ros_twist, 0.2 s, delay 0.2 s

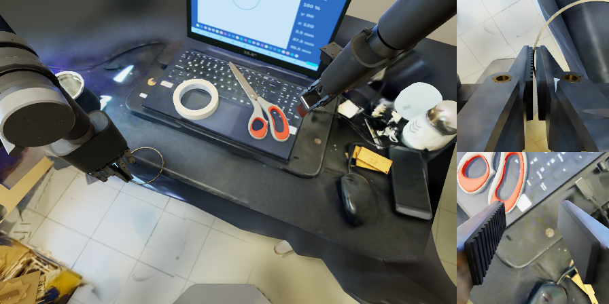R 590 -185 132, 21 12 -97, 50 -87 -1, 42. L 491 195 14, 0 1 -100, 64 -77 -1, 2. Camera 307 -27 546, 41 0 -91, 0 -100 0

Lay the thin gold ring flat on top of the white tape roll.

right_twist: {linear: {x: 0.000, y: 0.000, z: 0.000}, angular: {x: 0.00, y: 0.00, z: 0.00}}
right_gripper: {position: 0.043}
left_twist: {linear: {x: -0.002, y: 0.003, z: 0.058}, angular: {x: -0.03, y: 0.01, z: 0.01}}
left_gripper: {position: 0.000}
